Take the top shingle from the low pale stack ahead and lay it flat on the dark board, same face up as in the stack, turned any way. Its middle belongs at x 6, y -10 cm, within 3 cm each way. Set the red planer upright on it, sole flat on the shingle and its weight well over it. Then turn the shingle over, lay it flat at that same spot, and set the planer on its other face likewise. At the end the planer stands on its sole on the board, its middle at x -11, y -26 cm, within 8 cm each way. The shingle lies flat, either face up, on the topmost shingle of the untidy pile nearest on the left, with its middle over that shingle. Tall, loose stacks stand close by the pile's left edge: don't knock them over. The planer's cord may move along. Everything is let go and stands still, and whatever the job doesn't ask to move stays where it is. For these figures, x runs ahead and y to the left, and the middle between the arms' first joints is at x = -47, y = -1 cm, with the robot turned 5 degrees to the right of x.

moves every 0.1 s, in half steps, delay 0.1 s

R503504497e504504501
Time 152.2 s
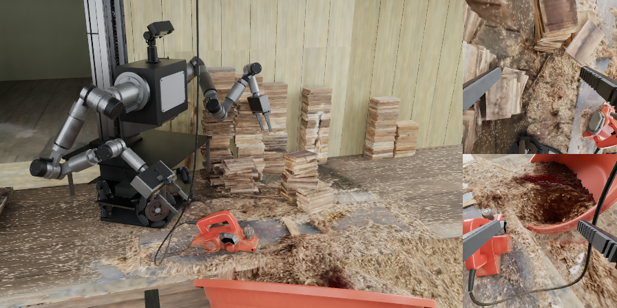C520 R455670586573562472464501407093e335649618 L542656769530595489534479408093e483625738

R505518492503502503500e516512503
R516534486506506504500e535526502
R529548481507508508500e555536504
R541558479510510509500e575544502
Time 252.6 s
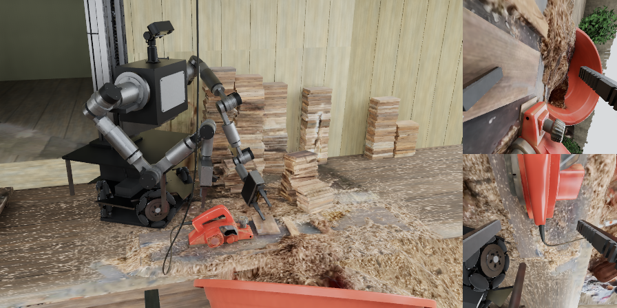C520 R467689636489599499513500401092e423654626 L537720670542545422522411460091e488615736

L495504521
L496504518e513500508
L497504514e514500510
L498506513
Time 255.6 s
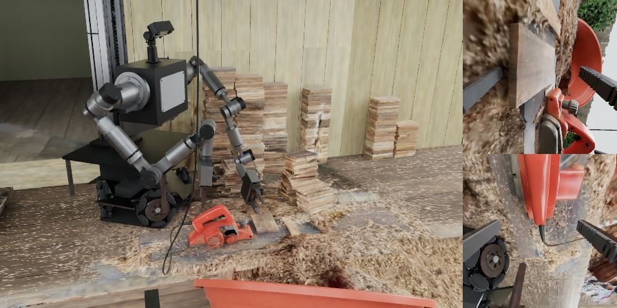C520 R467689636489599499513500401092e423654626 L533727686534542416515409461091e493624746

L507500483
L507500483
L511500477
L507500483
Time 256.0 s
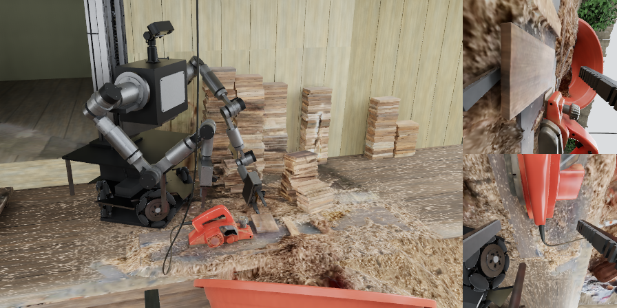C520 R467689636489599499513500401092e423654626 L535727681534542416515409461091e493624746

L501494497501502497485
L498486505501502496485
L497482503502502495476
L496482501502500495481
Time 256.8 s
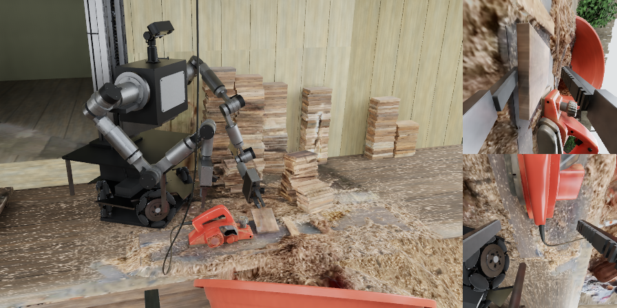C520 R467689636489599499513500401092e423654626 L533722682535543417509410457036e492619742

L501484496502502495473
L502486493502500493480
L501490496501500496477
L499494498500500500484
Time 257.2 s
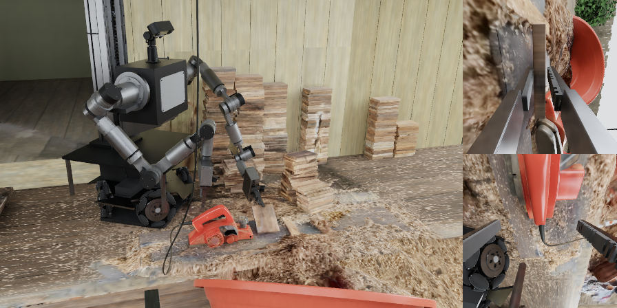C520 R467689636489599499513500401092e423654626 L534719681536542417506410457013e492616739

L504468499500500500488
L506440500500500500488
L517438494487492505489
L522450490476484511490
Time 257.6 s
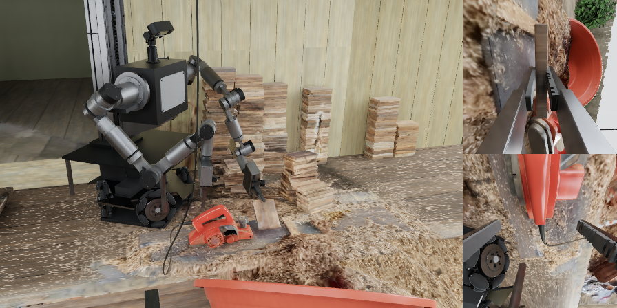C520 R467689636489599499513500401092e423654626 L535710681537540416508409460013e492611738

L526460495473482514490
L530460494471482515490
L532460495471480515490
L532460495471480515490
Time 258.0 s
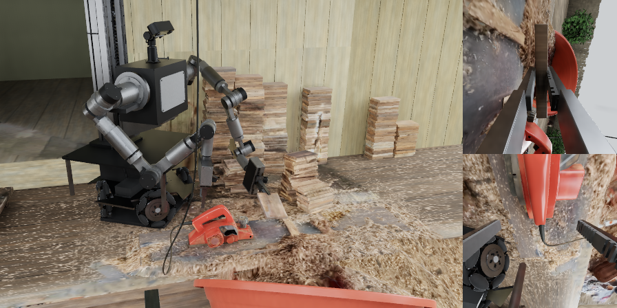C520 R467689636489599499513500401092e423654626 L541702680545528415523405481013e495611739

L532460495471480515490
L530460495471480515490
L530460495471482513490
L532460495471482513490
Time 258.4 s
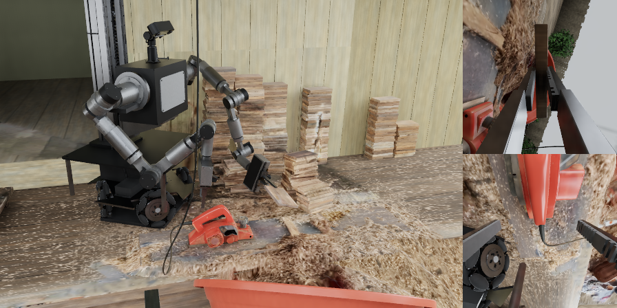C520 R467689636489599499513500401092e423654626 L548693678555515418534406506013e497611741

L532462495471480515490
L530460494471480515490e496498495
L530460495471480515490
L530460494471480515490
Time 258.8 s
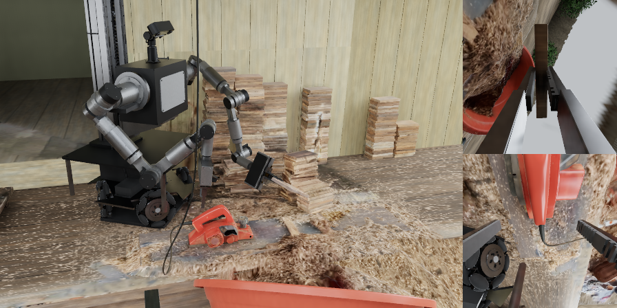C520 R467689636489599499513500401092e423654626 L554685677566505425542415531013e497611741

L530460495471480515490
L530460495471482515490
L530460495471482515490
L530460495471480515490
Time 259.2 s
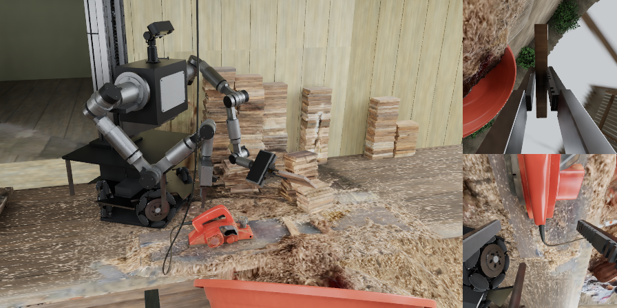C520 R467689636489599499513500401092e423654626 L561677676575498434545429554013e498610741

L518476498484488508490
L506494500
hold
hold
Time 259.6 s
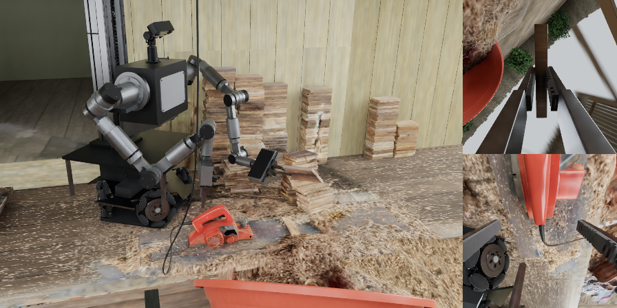C520 R467689636489599499513500401092e423654626 L563674676579497439545435561013e498609740

L503496501497500499490e500502500
L508492505492496501490e500502500
L517484511485490505490e499500498
L524478519477486508490e499498498
L531470527469482509490e499498496
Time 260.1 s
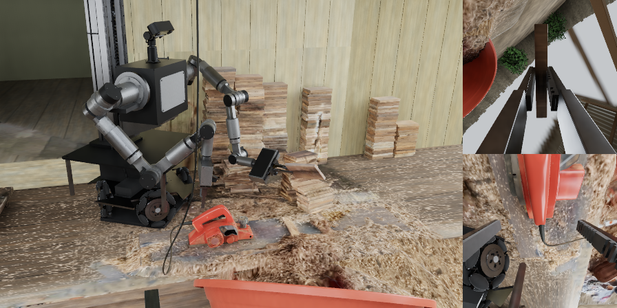C520 R467689636489599499513500401092e423654626 L566671678583493444543443570013e497609740

L536466536464478511490e497498497
L539464543457474511490e499496496
L541462553453472511490e497498497
L539464567447470511490e498496494
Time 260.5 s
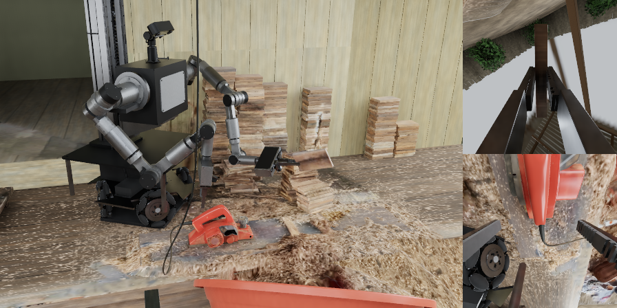C520 R467689636489599499513500401092e423654626 L576662690593485468529477593013e497608739

L534466577442468510490e496496495
L529470585439464507490e496496495
L523476594436462504490e496498495
L512486602433462503490e496496495
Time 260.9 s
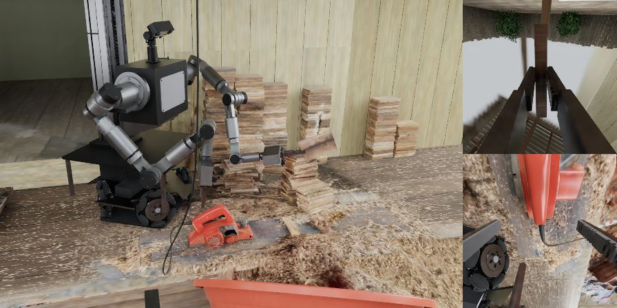C520 R467689636489599499513500401092e423654626 L582656706598482497507519598013e496608738

L500494606432460501490e496494495
L488500608433456497490e495496493
L474508610435454492490e494500494
L460518608436454489490e496498495
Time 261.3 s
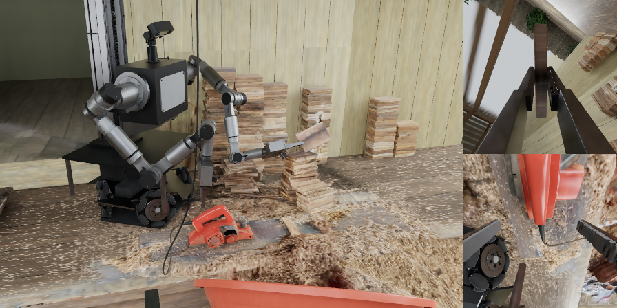C520 R467689636489599499513500401092e423654626 L580656730593488536480565574012e495607737

L446526605438452488490e496496495
L435530596443450484490e496496495
L424532585449448482490e494500496
L414536574453448483490e496496495
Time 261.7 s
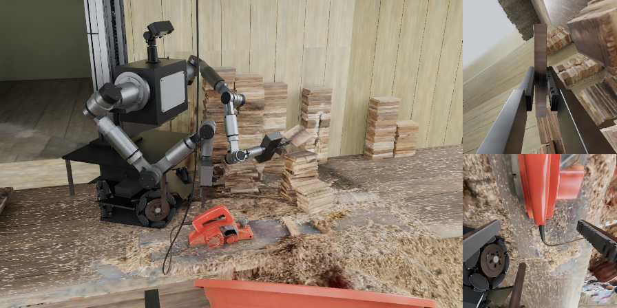C520 R467689636489599499513500401092e423654626 L566662751572502569470591529012e495606736

L406536564457450482490e498494494
L402536553463450481490e498494494
L402532540469452484490e496496495
L402530529473454484490e499494496
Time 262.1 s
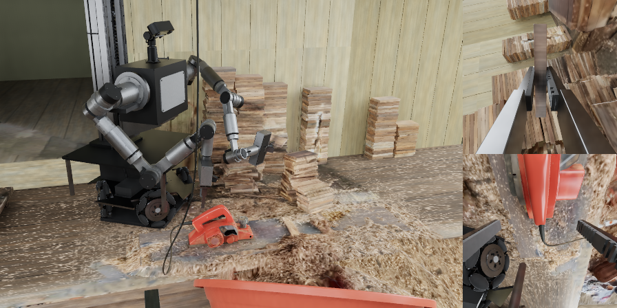C520 R467689636489599499513500401092e423654626 L545671762544517588480598491012e494606735

L406526521479456484490e497498497
L411522513484460486490e497500497
L417518507487464488490e499496496
L426512501490468491490e499494496
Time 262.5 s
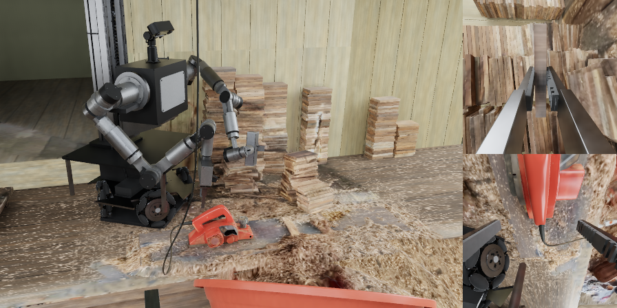C520 R467689636489599499513500401092e423654626 L526675766519526595497597474012e493605734

L438508499491472493490e499496498
L452506496494478494490e499496498
L466504495497486497490e497502499
L480502499499492498490e498502501
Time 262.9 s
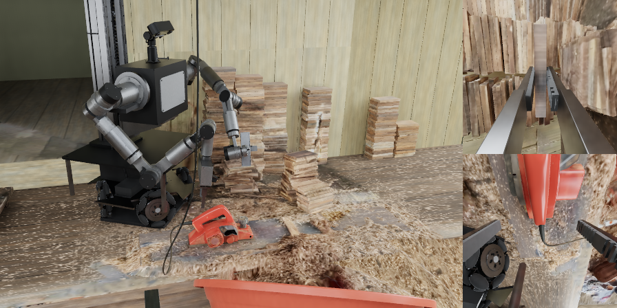C520 R467689636489599499513500401092e423654626 L515677765504530595507595470012e493605734

L492500501e500500500
hold
hold
hold
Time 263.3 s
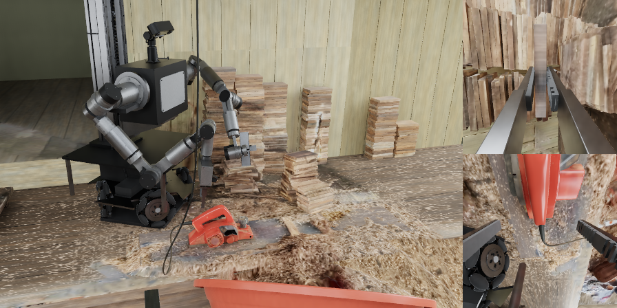C520 R467689636489599499513500401092e423654626 L514678765503530595507595469012e493604734

hold
L500512500496500499490
L499526498489500498490
L499530498487500498490
L502526499489500498490
L502528499489500498490
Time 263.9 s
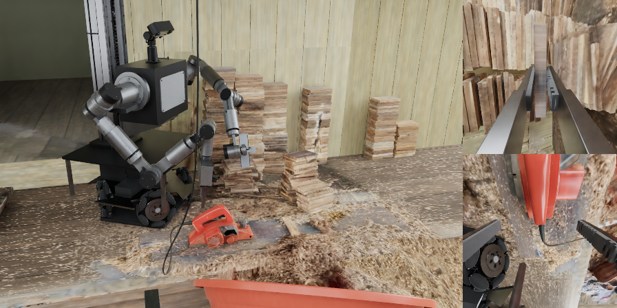C520 R467689636489599499513500401092e423654626 L514683765503538593508592462013e495602734

L502528499488500496490
L500518500493500498514
L502510499497502503500
L502510499499502504512
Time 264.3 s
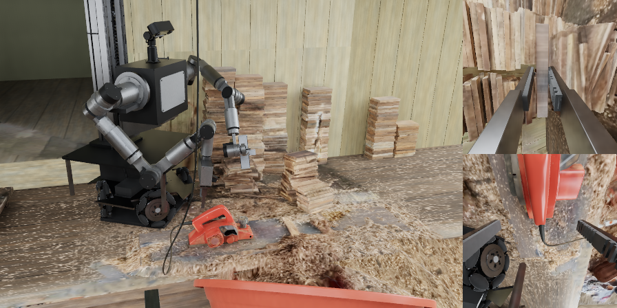C520 R467689636489599499513500401092e423654626 L514687765504543590508590457025e496601735

L499510498
L498512505499500504518e510508511
L498514513498502505517e518502515
L499516520498502505524
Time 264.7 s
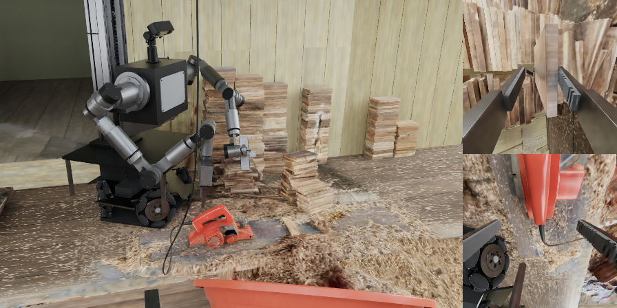C520 R467689636489599499513500401092e423654626 L514690766503543590505590457045e497603736

L499518520498500507516
L499518520498500505523
L497518522499502504516
L500510513499502504508
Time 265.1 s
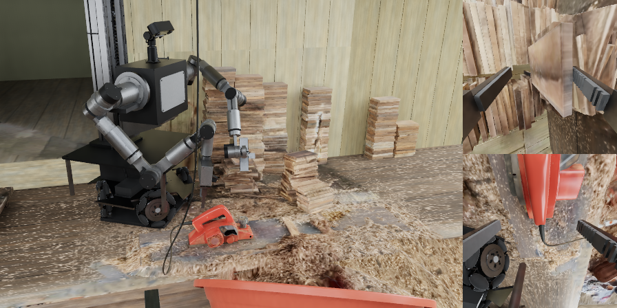C520 R467689636489599499513500401092e423654626 L513693770502545589501589455076e500603739

L501510508499500504516
L502516510499500504516
L501512496499500503508
L500504481
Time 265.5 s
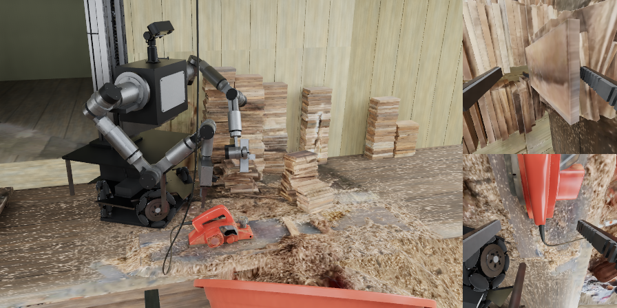C520 R467689636489599499513500401092e423654626 L514695771501545589499589455092e500605739

L500500477
L497500475
L497500475
L498502477
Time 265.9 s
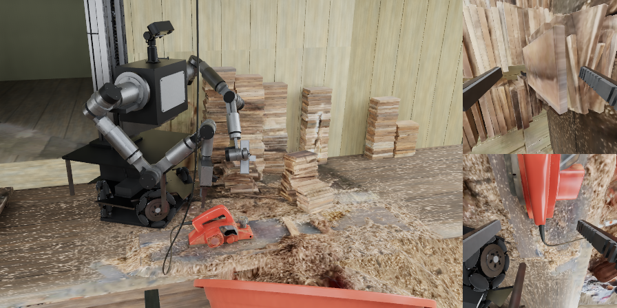C520 R467689636489599499513500401092e423654626 L514695766501545589499589455092e497607738

L499502485
L498486484
L499470475
L500464470
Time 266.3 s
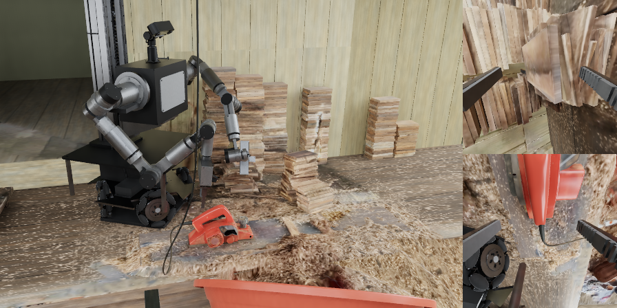C520 R467689636489599499513500401092e423654626 L513693762501545589499589455092e494608736

L500466470
L500480483
L501494496
hold
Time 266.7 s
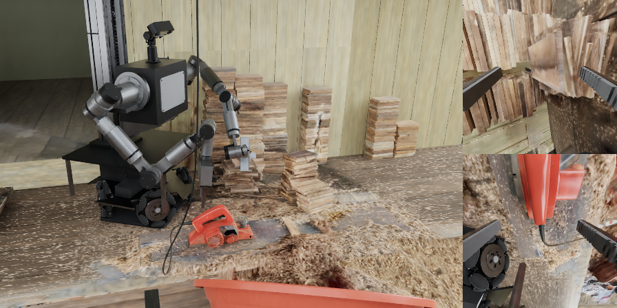C520 R467689636489599499513500401092e423654626 L514688758501545589499589455092e493606734

hold
hold
hold
hold
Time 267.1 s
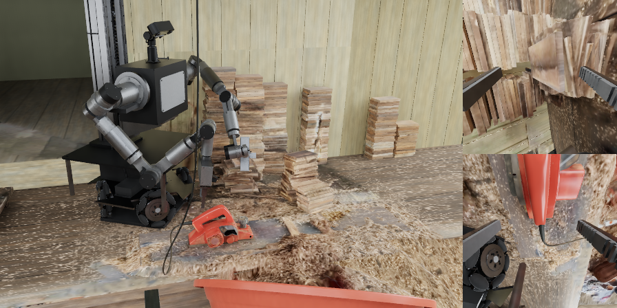C520 R467689636489599499513500401092e423654626 L514688758501545589499589455092e493606734

hold
hold
hold
hold
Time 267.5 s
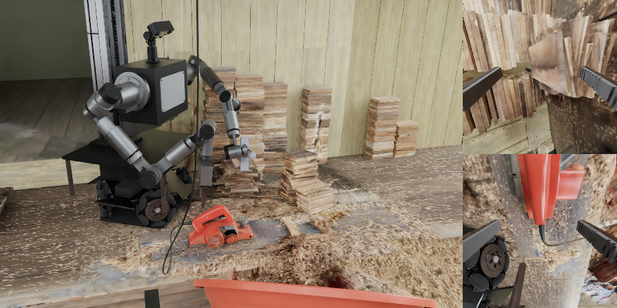C520 R467689636489599499513500401092e423654626 L514688758501545589499589455092e493606734

hold
hold
hold
hold
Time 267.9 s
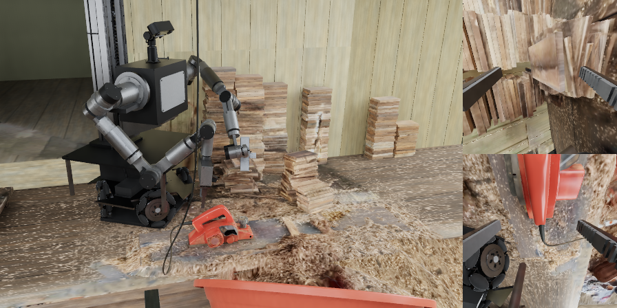C520 R467689636489599499513500401092e423654626 L514688758501545589499589455092e493606734

done
